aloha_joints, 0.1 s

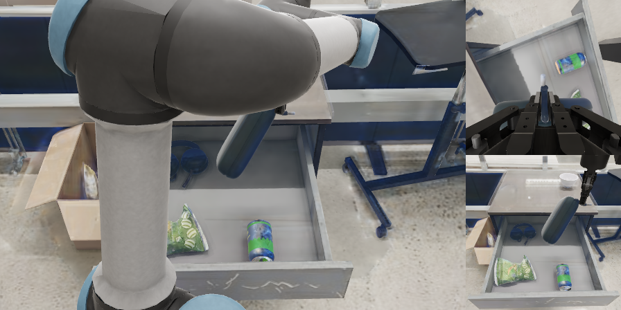R joints -209 -77 100 -113 -90 82, 549 -153 182, -1 1 -100, -93 37 1, 9. Camera -283 -12 829, 72 -3 -69, -4 -100 0
[-3.652, -1.338, 1.748, -1.969, -1.570, 1.435, 0.10]

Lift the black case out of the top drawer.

[-3.561, -1.301, 1.541, -1.807, -1.569, 1.525, 0.00]
